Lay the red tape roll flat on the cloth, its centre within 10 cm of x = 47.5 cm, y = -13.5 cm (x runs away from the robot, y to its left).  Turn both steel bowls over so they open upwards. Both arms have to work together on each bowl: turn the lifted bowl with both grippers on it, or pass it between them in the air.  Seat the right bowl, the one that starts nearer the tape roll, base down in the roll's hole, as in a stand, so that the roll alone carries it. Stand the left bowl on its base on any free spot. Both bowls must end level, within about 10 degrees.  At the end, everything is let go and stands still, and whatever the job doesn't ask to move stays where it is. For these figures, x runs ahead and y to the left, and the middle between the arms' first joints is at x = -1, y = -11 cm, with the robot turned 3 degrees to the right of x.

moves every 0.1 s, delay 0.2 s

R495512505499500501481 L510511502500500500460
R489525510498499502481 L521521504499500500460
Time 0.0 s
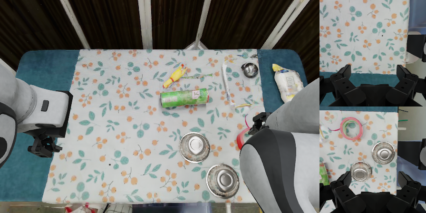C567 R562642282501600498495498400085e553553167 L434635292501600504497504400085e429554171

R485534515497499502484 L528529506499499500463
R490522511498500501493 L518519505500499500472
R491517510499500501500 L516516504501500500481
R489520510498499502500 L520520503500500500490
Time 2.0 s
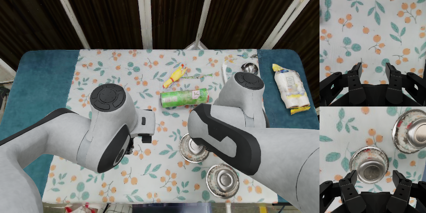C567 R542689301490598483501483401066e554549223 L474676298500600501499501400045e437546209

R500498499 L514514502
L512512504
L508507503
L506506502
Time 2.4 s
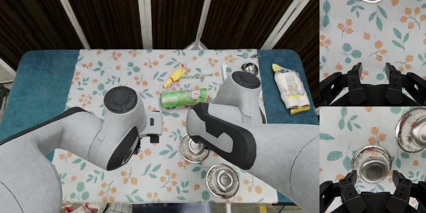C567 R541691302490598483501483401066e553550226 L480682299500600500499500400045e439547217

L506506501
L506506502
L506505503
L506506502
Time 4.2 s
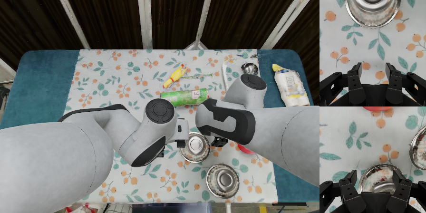C567 R552704308490598483501483401066e556556239 L500699300500600500499500400045e447554239

R499511500 L511512501
R500505501 L508509501
L505508501
L505508501
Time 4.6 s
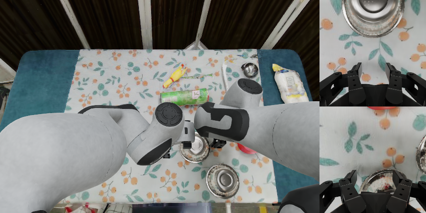C567 R552709308490598483502483401066e556558244 L505704300500600500499500400045e450557244

L505508501
L505507502
L505507501
L505507501
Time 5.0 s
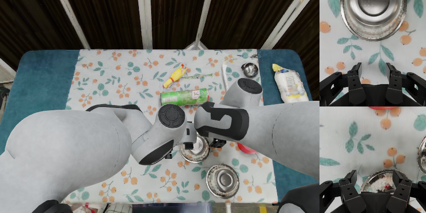C567 R552709308490598483502483401066e556558244 L507707300500600500499500400045e452559247

L503504501
L501502501
hold
hold
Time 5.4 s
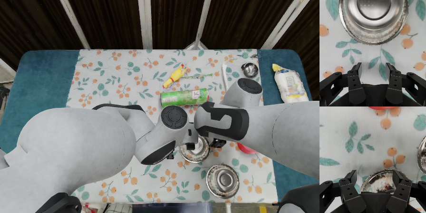C567 R552709308490598483502483401066e556558244 L508709300500600500499500400045e453561249

hold
Re515500499
Re530501499
R503500500e540503499
Re539505500
R496501501e539507499
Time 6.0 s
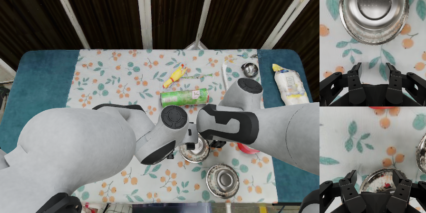C567 R552709308489598483501483402066e562558243 L508709300500600501499501400045e453561249

R496498503e541508497
R498497503e544510495
R497496504e546512494
R499495504e548514492
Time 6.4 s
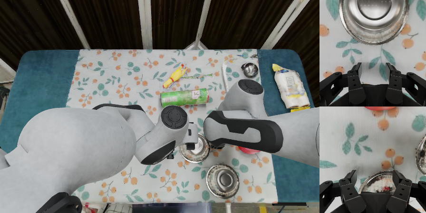C567 R552710307489598481501481402066e575561243 L508709300500600501499501400045e453561249

R500494505e546515491
R501494506
R501495506
R501495504
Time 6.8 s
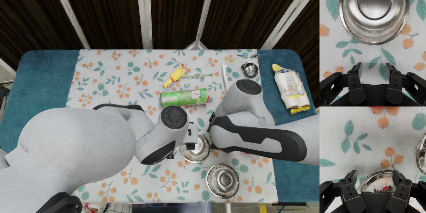C567 R551710307489598481502481402066e587565242 L508709300500600501499501400045e453561249

R501497502
R502499501
hold
hold
